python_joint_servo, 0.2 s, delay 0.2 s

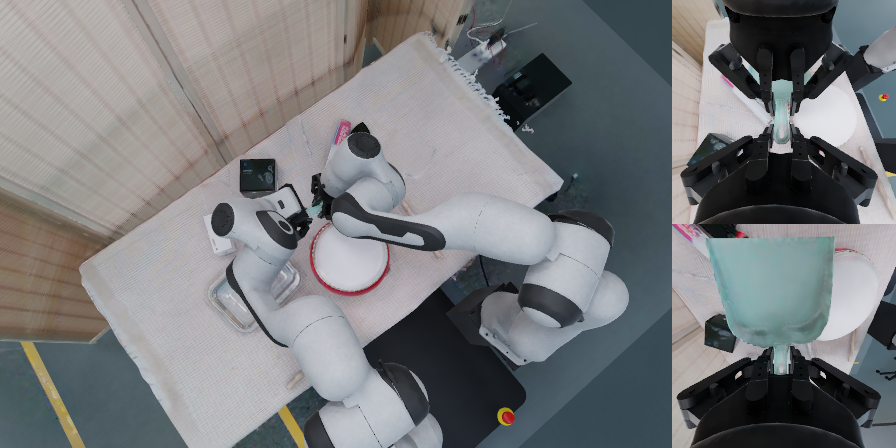R joints 13 8 9 -117 23 133 61, 553 21 261, 5 35 -94, -99 17 1, 26. L joints -13 10 5 -113 -35 116 65, 561 67 262, -9 -49 -87, -98 18 1, 24. Camera 284 174 1484, 17 -13 -98, -61 -79 0
right.servo_j([0.219, 0.132, 0.152, -2.050, 0.404, 2.324, 1.071])
right.gripper.move(0.026)
left.servo_j([-0.223, 0.173, 0.088, -1.968, -0.606, 2.029, 1.136])
left.gripper.move(0.024)

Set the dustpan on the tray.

right.servo_j([0.219, 0.110, 0.149, -2.052, 0.411, 2.306, 1.065])
right.gripper.move(0.051)
left.servo_j([-0.226, 0.153, 0.085, -2.007, -0.607, 2.077, 1.133])
left.gripper.move(0.000)
